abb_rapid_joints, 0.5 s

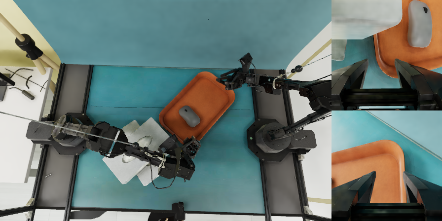R joints -72 2 56 -73 -41 64, 293 -240 76, 36 76 -54, 71 -60 -37, 40. L joints -18 47 -34 -145 -93 21, -43 -50 78, 62 6 -78, 60 -68 43, 40. Camera -214 18 1021, 33 1 -95, 3 -100 0
T_ROB_R: MoveAbsJ [-72.3,2.2,55.8,-73.3,-41.1,63.5], vmax, fine, tool0;
T_ROB_R: g_MoveTo 40.5;
T_ROB_L: MoveAbsJ [-17.7,47.1,-34.2,-144.7,-93.5,20.8], vmax, fine, tool0;
T_ROB_L: g_MoveTo 40.4;

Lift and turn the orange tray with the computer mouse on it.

T_ROB_R: MoveAbsJ [-74.3,5.7,52.3,-76.0,-42.5,66.1], vmax, fine, tool0;
T_ROB_R: g_MoveTo 40.1;
T_ROB_L: MoveAbsJ [-15.8,46.5,-33.4,-148.6,-93.0,17.9], vmax, fine, tool0;
T_ROB_L: g_MoveTo 39.7;
